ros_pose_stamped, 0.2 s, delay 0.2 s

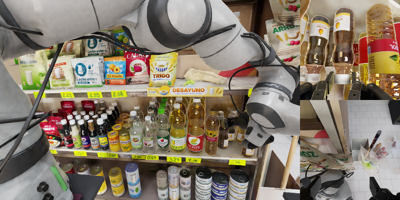R 349 -370 615, 47 -1 -88, -3 -100 -1, 88. L 518 -201 149, 77 44 -45, -49 87 0, 37. Camera -206 -14 556, 91 20 -37, 18 -98 -8
right_pose: {position: {x: 0.3493, y: -0.3702, z: 0.6148}, orientation: {x: -0.970, y: 0.015, z: -0.244, w: 0.001}}
right_gripper: {position: 0.0884}
left_pose: {position: {x: 0.5179, y: -0.2012, z: 0.1493}, orientation: {x: -0.217, y: 0.824, z: 0.135, w: 0.505}}
left_gripper: {position: 0.0368}

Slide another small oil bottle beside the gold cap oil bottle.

left_pose: {position: {x: 0.5112, y: -0.2010, z: 0.1664}, orientation: {x: -0.205, y: 0.827, z: 0.126, w: 0.507}}
left_gripper: {position: 0.0000}
